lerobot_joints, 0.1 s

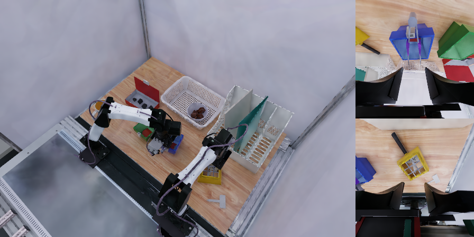R joints 0 82 72 -60 0 0, 287 -306 163, 34 0 -94, 0 -100 0, 59. L joints -59 119 111 -77 -12 114, 283 -32 148, 20 3 -98, -14 99 0, 60. Camera -169 -454 1235, 43 35 -84, 63 -78 0
{"right_j1.pos": -0.3, "right_j2.pos": 82.3, "right_j3.pos": 72.2, "right_j4.pos": -59.7, "right_j5.pos": 0.3, "right_j6.pos": 0.2, "right_grip.pos": 70, "left_j1.pos": -58.8, "left_j2.pos": 119.1, "left_j3.pos": 111.2, "left_j4.pos": -76.9, "left_j5.pos": -11.7, "left_j6.pos": 113.7, "left_grip.pos": 72}

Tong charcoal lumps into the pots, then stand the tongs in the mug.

{"right_j1.pos": -0.3, "right_j2.pos": 82.3, "right_j3.pos": 72.2, "right_j4.pos": -59.7, "right_j5.pos": 0.3, "right_j6.pos": 0.2, "right_grip.pos": 71, "left_j1.pos": -58.8, "left_j2.pos": 119.1, "left_j3.pos": 111.2, "left_j4.pos": -76.9, "left_j5.pos": -11.5, "left_j6.pos": 113.8, "left_grip.pos": 72}
